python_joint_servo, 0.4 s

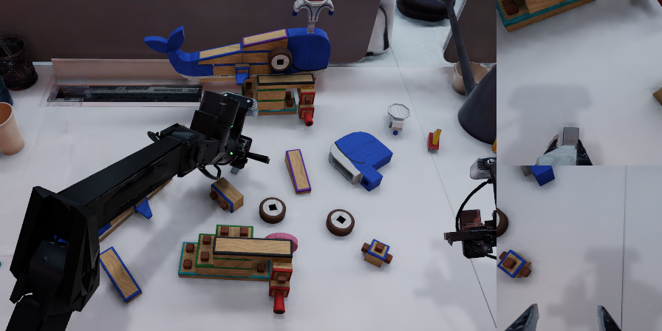R joints -11 74 60 -41 -9 -13, 343 -335 167, 57 6 -82, 11 -99 0, 39. L joints -26 143 122 -22 -4 -2, 594 22 60, 65 -27 -71, -38 -92 0, 12. Camera 6 2 707, 64 0 -77, 1 -100 1
right.servo_j([-0.186, 1.293, 1.050, -0.708, -0.160, -0.229])
right.gripper.move(0.039)
left.servo_j([-0.451, 2.495, 2.137, -0.388, -0.062, -0.026])
left.gripper.move(0.012)

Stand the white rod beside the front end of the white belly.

left.servo_j([-0.427, 2.454, 2.170, -0.466, -0.028, 0.009])
left.gripper.move(0.000)
